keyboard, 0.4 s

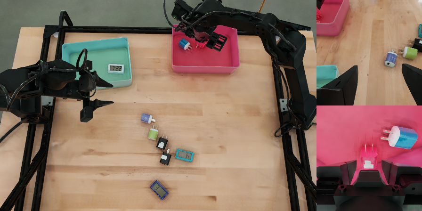R 175 861 538, 19 94 29, -85 1 53, 48. L -152 737 264, 82 57 7, 9 0 -100, 49. Camera 899, 0 96 29, 100 0 0

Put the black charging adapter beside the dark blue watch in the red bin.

R> a24 r53 s68 k9 q24 l2
